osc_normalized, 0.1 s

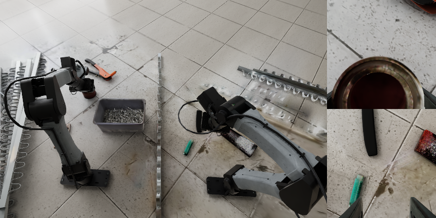R 199 -210 174, 35 -6 -94, -12 -99 1, 48. L 456 427 59, 47 2 -88, 6 -100 1, 74. Camera -171 -26 828, 56 2 -83, 6 -100 1

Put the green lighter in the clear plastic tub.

[-0.067, 0.117, -0.115, 0.004, 0.018, -0.057, 0.03, -0.109, -0.034, 0.112, -0.011, 0.007, -0.157, 0.33]
